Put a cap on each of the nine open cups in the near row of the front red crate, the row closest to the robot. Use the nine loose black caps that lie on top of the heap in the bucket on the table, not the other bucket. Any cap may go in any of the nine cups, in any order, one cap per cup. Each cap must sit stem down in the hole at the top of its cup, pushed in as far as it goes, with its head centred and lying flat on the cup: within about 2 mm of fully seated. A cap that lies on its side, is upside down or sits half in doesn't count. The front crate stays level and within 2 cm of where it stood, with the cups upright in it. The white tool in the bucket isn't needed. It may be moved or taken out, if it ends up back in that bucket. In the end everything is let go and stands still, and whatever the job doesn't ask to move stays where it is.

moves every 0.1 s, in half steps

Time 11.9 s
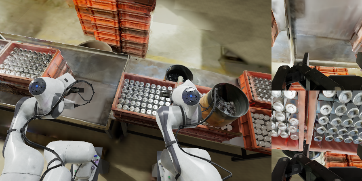C561 R556699361504588547400501507089e563654212 L408700369504589545400501507088e411654220

R512506526498498500460
R525512553496496501460
R537516577492494501460
R545520594486490500460
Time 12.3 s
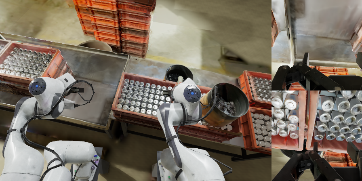C561 R559701366502589546400500506053e563650217 L408700369504589545400501507088e411654220

R547516602484490499467
R547514606481488497478
R548512608479486497492
R547512606479484497500
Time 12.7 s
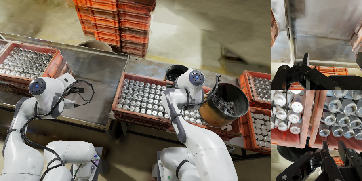C561 R564705379499592539400499500025e564637235 L408700369504589545400501507088e411654220

R547510604479484497500
R549510602479484495500
R548510598477484496500
R546510598477482496500
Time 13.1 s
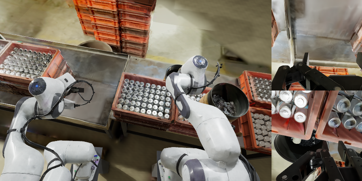C561 R571708393497595530400499494025e567629255 L408700369504589545400501507088e411654220

R548510598477482496500
R546512598477482494500
R546512598477482494500
R546512598477482494500
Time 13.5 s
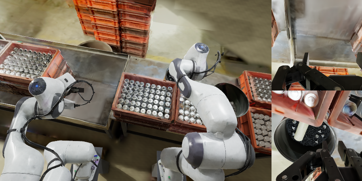C561 R576711406496598519401499486025e569628275 L408700369504589545400501507088e411654220

R546512598477482494500
R548518598479482493500
R548522598481484493500
R545524594481484493500
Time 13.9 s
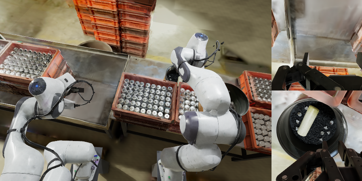C561 R582715419497599510402499479025e570630294 L408700369504589545400501507088e411654220

R535516567485488494500
R529518558489490494500
R526518547491490493500
R522518539491490495500
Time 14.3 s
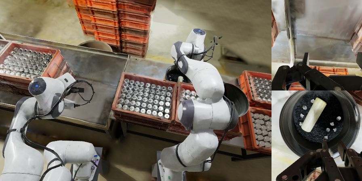C561 R585720428498600504403499475025e571635307 L408700369504589545400501507088e411654220

R521516533491492495500
R520510525493494495500
R517510520495494495500
R514508514495494497500
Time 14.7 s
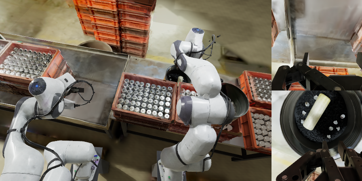C561 R586724431498600502404499474025e572638312 L408700369504589545400501507088e411654220

R511506508495494497500
R511506508495494497500
R511508508497496496500
R511510508497496496500
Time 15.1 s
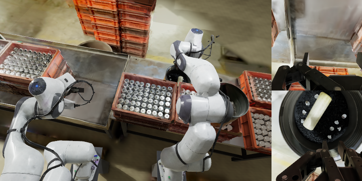C561 R586726432498600501404499473025e572639314 L408700369504589545400501507088e411654220

R511506506497496496500
R511500506
R511494506
R511492506
